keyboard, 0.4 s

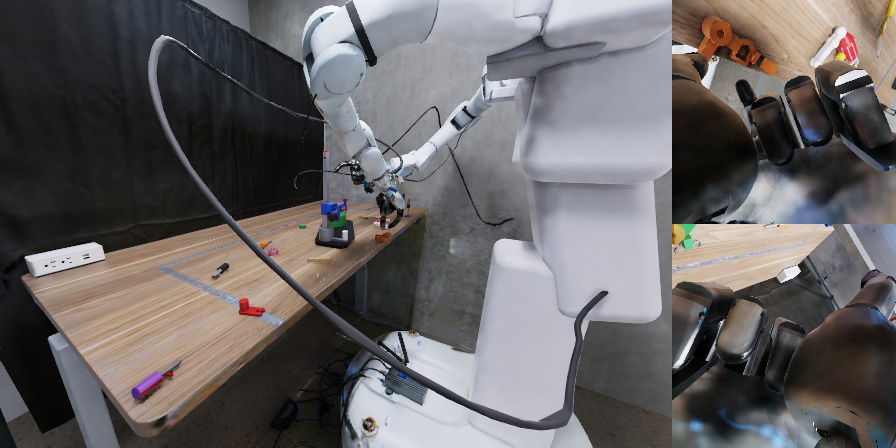R 48 60 972, -53 37 -76, 83 7 -55, 86, tips -35 -114 246, -34 -217 245, -5 -143 145, 21 -138 143, 37 -147 131. L 181 237 847, -25 95 16, 65 4 76, 30, tips -43 147 231, -43 188 229, -20 155 132, 0 156 130, 15 166 116. Camera 294, 0 26 97, 100 0 0

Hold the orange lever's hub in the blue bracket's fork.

R> z2 L> a3 f19 x1
